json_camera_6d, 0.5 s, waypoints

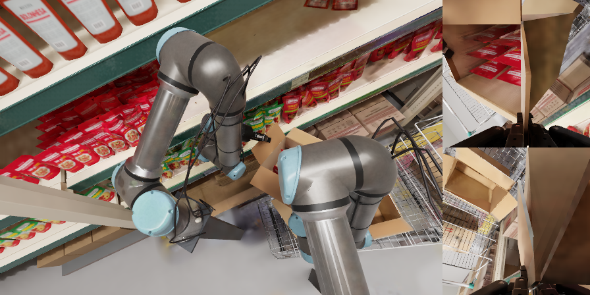R 449 149 880, 65 -31 70, -74 -50 46, 6. L 210 -36 948, 84 19 50, -48 -16 86, 4. Camera 771, -23 -40 -89
{"right": {"position": [0.449, 0.149, 0.880], "rotation": [-0.202, 0.810, 0.550, -0.737, -0.496, 0.460], "gripper": 0.006}, "left": {"position": [0.210, -0.036, 0.948], "rotation": [-0.244, 0.969, 0.048, -0.478, -0.163, 0.863], "gripper": 0.004}}

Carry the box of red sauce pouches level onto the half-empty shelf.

{"right": {"position": [0.455, 0.113, 0.857], "rotation": [-0.156, 0.834, 0.529, -0.791, -0.426, 0.439], "gripper": 0.000}, "left": {"position": [0.197, -0.046, 0.922], "rotation": [-0.152, 0.988, -0.002, -0.499, -0.075, 0.863], "gripper": 0.000}}
